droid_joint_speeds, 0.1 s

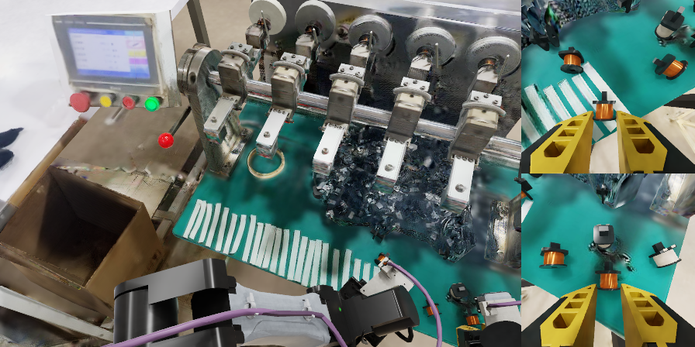R joints 47 43 9 -24 21 25, 169 -216 14, 60 12 -79, 26 -96 6, 25. L joints -69 103 49 -4 -18 -25, 192 -40 14, 47 -37 -80, -61 -79 0, 24. Camera -1 81 754, 50 18 -85, 19 -98 -9

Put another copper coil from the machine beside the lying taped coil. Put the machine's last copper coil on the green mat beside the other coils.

[-0.02, 0.02, 0.01, 0.01, -0.01, 0.00, 1.00, 0.00, 0.01, 0.01, -0.01, 0.00, -0.01, 1.00]
